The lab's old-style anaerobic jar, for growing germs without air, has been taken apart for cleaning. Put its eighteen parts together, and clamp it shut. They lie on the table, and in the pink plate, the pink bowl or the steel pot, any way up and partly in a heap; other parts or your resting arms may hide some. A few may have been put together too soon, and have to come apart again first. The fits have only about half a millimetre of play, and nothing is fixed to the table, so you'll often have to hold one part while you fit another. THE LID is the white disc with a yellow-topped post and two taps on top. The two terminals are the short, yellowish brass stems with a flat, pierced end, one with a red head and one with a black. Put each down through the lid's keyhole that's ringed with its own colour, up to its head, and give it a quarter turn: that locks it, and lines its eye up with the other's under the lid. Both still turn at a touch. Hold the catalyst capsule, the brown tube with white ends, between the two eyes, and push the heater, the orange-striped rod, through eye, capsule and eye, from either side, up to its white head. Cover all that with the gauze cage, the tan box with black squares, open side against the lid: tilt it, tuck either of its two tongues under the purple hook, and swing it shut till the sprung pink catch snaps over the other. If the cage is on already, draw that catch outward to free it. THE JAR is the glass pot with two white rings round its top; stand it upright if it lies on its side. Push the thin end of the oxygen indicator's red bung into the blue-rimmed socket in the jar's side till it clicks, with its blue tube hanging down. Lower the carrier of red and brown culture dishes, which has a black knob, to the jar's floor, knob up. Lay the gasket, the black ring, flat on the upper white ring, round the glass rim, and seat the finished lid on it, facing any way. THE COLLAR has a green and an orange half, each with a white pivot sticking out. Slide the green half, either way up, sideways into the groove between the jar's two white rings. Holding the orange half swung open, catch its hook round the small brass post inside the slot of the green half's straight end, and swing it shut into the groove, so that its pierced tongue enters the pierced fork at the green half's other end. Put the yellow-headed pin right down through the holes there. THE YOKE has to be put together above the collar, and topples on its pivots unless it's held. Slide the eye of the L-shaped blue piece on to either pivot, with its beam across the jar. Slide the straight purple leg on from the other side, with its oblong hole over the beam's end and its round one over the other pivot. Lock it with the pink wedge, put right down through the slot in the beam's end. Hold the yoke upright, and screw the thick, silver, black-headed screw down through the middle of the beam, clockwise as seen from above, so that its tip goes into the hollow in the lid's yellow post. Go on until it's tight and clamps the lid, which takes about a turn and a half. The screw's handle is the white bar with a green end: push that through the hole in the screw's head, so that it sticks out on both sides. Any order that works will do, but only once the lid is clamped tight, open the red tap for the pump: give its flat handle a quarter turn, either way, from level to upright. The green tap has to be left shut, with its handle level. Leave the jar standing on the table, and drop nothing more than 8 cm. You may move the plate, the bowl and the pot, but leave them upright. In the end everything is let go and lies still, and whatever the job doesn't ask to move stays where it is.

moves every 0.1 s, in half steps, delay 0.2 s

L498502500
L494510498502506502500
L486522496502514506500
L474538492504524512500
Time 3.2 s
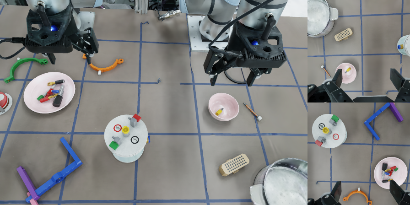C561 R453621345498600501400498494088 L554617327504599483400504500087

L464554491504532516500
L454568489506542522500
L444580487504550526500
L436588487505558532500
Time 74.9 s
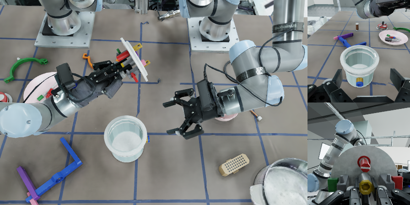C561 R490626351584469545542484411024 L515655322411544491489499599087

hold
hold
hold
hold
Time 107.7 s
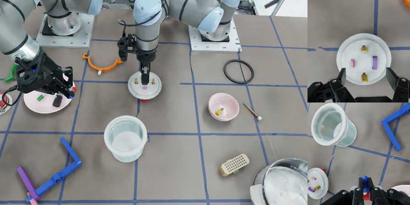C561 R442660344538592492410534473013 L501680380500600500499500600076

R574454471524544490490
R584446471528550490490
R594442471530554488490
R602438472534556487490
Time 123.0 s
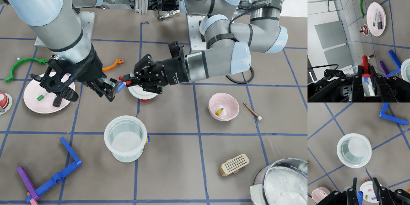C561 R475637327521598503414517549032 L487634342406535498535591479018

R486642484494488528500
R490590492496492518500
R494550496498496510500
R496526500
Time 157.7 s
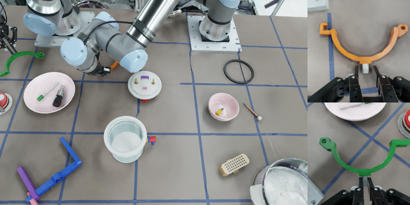C561 R360691415528591469426500433012 L451701398504591542599500490022

L500500500500500500489
L500486500500500500489
L500474500500500500489
L500474500
L500464498
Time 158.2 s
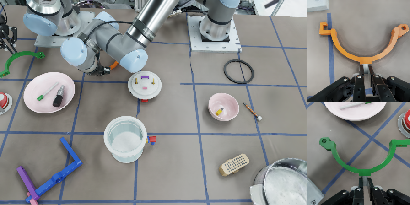C561 R360691415528591469426500433012 L451701398504591542599500490011

L498458498
L498458498
L498452498
L498450498
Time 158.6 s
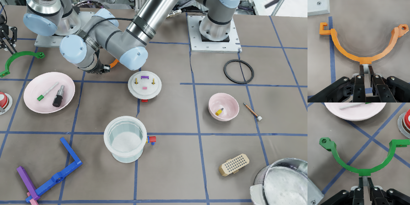C561 R360691415528591469426500433012 L451698399504590543599500490011

L498458498
L498468498
L498480496
L498486496
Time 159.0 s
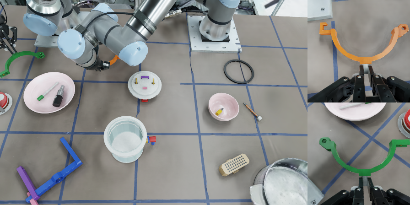C561 R360691415528591469426500433012 L451693399504590542599500490011

L500492496
L500496498
hold
hold
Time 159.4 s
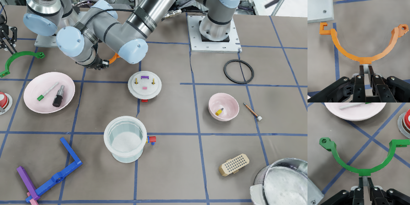C561 R360691415528591469426500433012 L451691399504591542599500490011

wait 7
L504498486500494498490
L515486448498478498490
L536468389496454498490
L563446323494424498490
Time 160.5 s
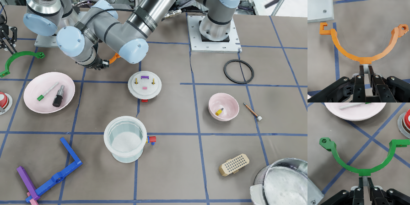C561 R360691415528591469426500433012 L451691398504591542600500491011

L600422258492396498490
L587432295492412500490
L622418264494394500490
L595436324496422500490
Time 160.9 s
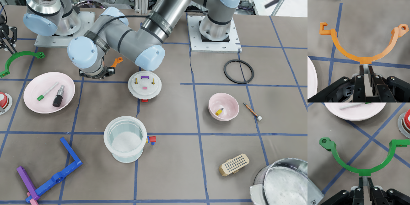C561 R360691415528591469426500433012 L458686380494591540599499517011

L635422292496404500490
L607438342496426500490
L651422308498406502490
L689408287498392504490
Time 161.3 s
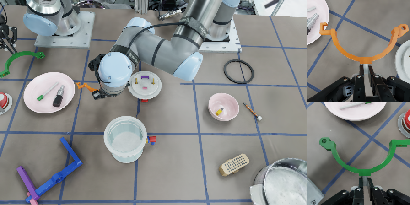C561 R360691415528591469426500433012 L471678356480592533585499553011

L659422325498410504490
L687414319500402504490
L693414335500406504490
L654432374500426504490
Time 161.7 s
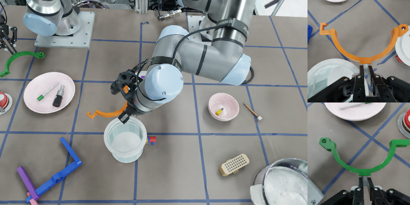C561 R360691415528591469426500433012 L490669333468592522558500581011

L646436390500432504490
L615448418500448504490
L579462445500464504490
L549474465500478502490
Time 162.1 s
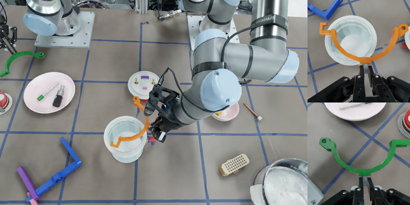C561 R360691415528591469426500433012 L510662316461592511528500596011

L528482482498488502490
L514488490
L506490494
L502494498
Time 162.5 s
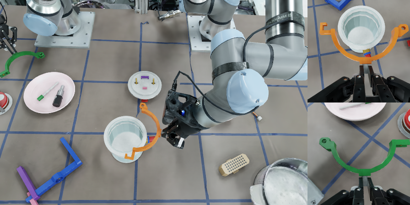C561 R360691415528591469426500433012 L517658311459591507517500599011

L500494500
hold
hold
hold
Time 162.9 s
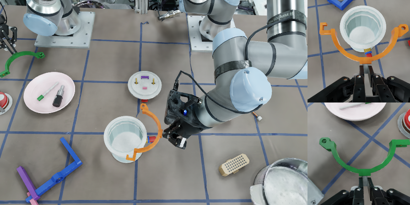C561 R360691415528591469426500433012 L518658311459591505516501599011

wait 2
L500538498
L500606498
L500640498
L500628500
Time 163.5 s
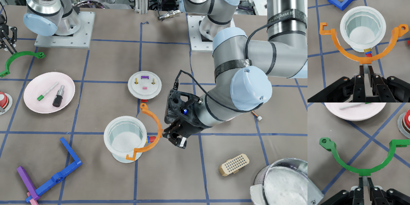C561 R360691415528591469426500433012 L518658311459591505516502599011

L500592502
L500556502
L500530502
L500516502
